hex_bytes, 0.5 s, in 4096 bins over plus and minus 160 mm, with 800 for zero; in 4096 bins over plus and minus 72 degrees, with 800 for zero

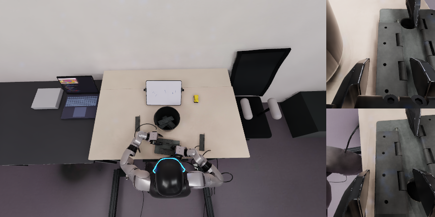R 45 1042 119, -84 53 10, 13 2 99, 51. L -22 1040 200, 85 51 -11, -13 0 -99, 50. Camera 1081, -1 92 40, 100 1 0

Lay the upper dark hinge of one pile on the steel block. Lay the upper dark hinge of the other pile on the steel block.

7CB80381C80080080071B7CD7FC81B7FF7FE806719
